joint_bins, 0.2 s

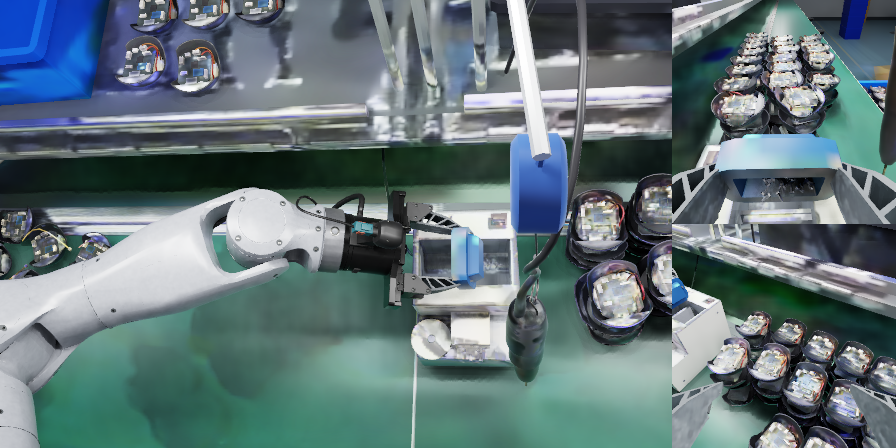R joints -3 41 -3 -98 61 10 63, 256 -506 301, 73 39 -56, 48 -88 2, 82. L joints 25 -57 -1 -95 -58 11 -25, 370 -161 187, 1 -92 -40, -100 -1 0, 58. Camera 159 -199 966, 30 24 -92, 7 -97 -23

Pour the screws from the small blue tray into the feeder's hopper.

128 128 128 128 128 128 128 253 146 131 125 138 130 88 122 130
